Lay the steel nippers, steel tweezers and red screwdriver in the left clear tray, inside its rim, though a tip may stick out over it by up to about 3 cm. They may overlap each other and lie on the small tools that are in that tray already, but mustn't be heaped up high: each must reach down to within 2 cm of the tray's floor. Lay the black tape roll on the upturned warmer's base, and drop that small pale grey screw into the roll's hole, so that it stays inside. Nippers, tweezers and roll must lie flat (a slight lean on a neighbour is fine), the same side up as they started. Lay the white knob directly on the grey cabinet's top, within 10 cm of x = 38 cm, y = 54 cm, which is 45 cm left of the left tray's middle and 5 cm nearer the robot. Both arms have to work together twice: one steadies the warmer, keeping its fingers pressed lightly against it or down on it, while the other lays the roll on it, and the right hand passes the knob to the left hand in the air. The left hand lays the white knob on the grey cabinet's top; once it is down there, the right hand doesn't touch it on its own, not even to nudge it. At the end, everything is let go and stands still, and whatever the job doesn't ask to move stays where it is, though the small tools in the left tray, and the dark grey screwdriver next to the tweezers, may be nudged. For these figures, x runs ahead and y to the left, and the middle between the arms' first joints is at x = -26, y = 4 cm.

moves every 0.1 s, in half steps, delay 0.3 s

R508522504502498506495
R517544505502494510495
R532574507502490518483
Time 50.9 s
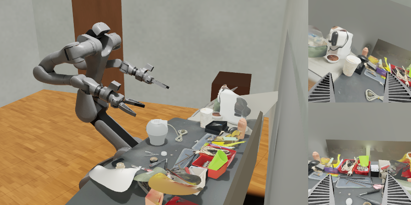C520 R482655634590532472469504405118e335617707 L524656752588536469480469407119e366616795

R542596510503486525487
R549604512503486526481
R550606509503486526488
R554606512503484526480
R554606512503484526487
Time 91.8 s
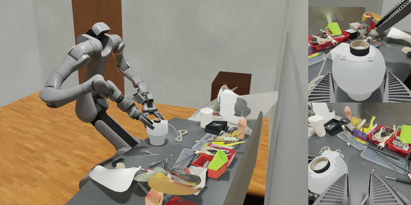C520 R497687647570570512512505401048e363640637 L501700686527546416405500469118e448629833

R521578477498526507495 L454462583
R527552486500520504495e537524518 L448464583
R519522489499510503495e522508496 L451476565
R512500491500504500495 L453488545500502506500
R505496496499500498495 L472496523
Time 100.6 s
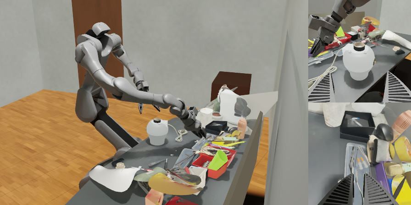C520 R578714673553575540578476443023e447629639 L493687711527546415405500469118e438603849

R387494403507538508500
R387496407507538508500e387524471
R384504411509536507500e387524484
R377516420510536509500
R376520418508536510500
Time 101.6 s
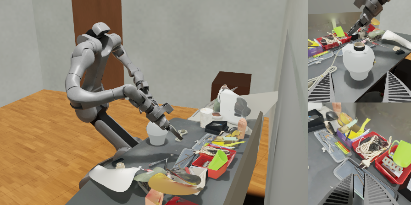C520 R535696627568573509524489403023e398636619 L493687711527546415405500469118e438603849

R377544432512536508500
R379544432512536508500
R390552432513536506500
R401560434513536506500
R445566456510530505500
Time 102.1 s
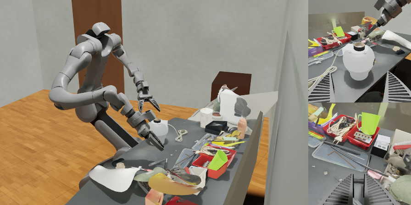C520 R508700605566575491491497400023e377638625 L493687711527546415405499469118e438603849

R488566479508522504500e511522524
R508536493504512500500e512510508
R508504493
hold
hold
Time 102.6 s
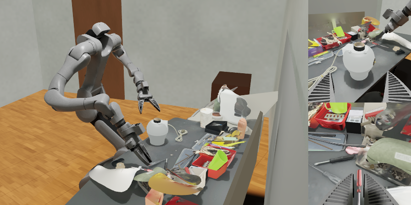C520 R494714593559578481467502406023e370642634 L493687711527546415405499469118e438603849

hold
R511514500
R518526496
R521524492499502498500
R514518493
R506516498
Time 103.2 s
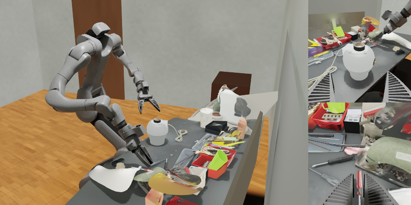C520 R495716593559578481465503406023e371642634 L493687711527546415405499469118e438603849

R502516499
R501514502
R501512502
R501510502
R501510502
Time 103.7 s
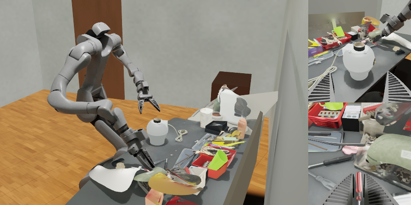C520 R497721592560578480465503407023e373643635 L493687711527546415405499469118e438603849

R503510501
R502508499
R500504500
hold
R501502502500500500492
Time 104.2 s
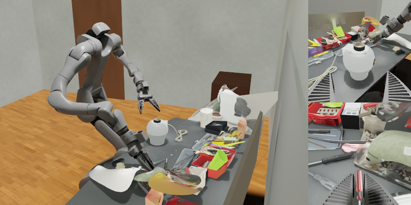C520 R497723592560578480464503407023e373644635 L493687711527546415405499469118e438603849

R501502502500500500492
R499502503500500500488
R500502500500500500490
R500500500500500500492
R500500500500500500492
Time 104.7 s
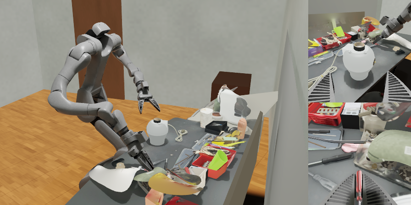C520 R498724592560578480464503407013e373644635 L493687711527546415405499469118e438603849

R501502502500500500495
R500502500
R498500501
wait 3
R498478501
R500454500
R525434521497490499490
R546426545493480498490
R574434562490468495490
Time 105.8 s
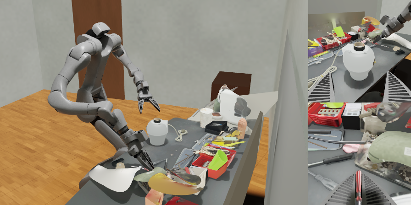C520 R498721592560578480465504407011e373644635 L493687711527546415405499469118e438603849

R589454578488462496490
R593456574485460495490
R599450572485460493490
R601452571486460492490
R603450571486460492490
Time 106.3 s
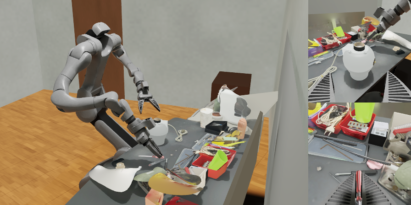C520 R511710608564576491488498401011e380641628 L493687711527546415405499469118e438603849

R604456568486460490490
R608458569486460490490
R608464569486462490490
R614466571488462490490
R611476576488460492490
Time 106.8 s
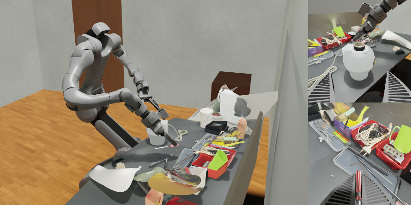C520 R532705631566575508525487404011e397637621 L493687711527546415405499469118e438603849

R613480576488460490490
R614484577490462489490
R611494581490460491490
R607498582488460492490
R608498584488460492490
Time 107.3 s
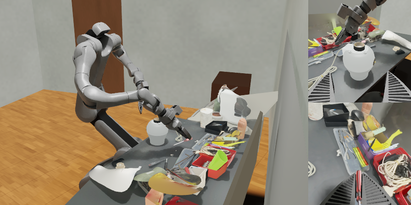C520 R555706651563574523557476421011e419634622 L493687711527546415405499469118e438603849

R600510585491466493490
R594522582493472494490
R561532561498484494490
R533532537500494496490
R513534517
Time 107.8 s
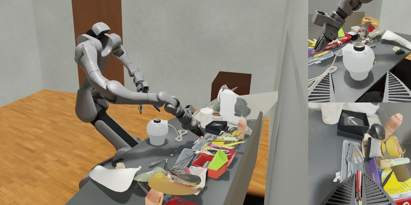C520 R578712670556574536578467446011e443631634 L493687711527546415405499469118e438603849

R508526510
R508512505
R505502502
R504494500
R506494498
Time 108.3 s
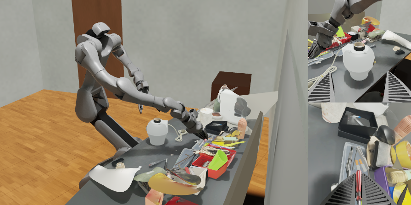C520 R583721677555574539580466450011e452631648 L493687711527546415405499469118e438603849

R505498496
R504498499
R503496501
hold
hold
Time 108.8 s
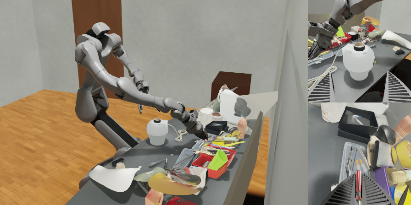C520 R584721677556574539580466450011e452631649 L493687711527546415405499469118e438603849

hold
hold
R501500497500500500514
R502500499500500500514
R501498502500500500512
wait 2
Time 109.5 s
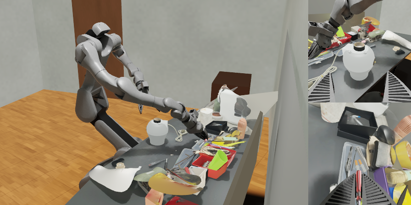C520 R584721677556573538579466450017e452631649 L493687711527546415405499469118e438603849

hold
hold
R493480492498500505500
R487460483496502512500
R467430463494502517500
R448414451493504522500
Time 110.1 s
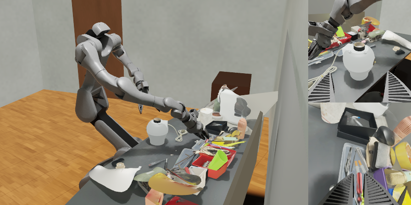C520 R584720677555574538580466450023e452630647 L493687711527546415405499469118e438603849

R424428439492506524500
R406448437493506526500
R394476437493506526500
R390494438491504527500
R389516441491504527500
